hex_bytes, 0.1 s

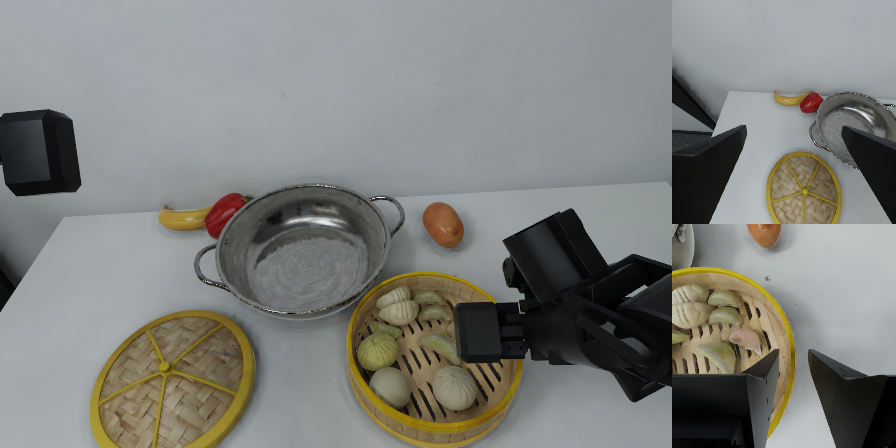R 192 464 270, 0 84 54, 100 1 0, 26. L -314 214 312, -6 65 76, 100 1 7, 86. Camera 549, -5 70 71, 100 8 0

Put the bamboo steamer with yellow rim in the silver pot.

7F3804829800800800B6D800800800800800800000
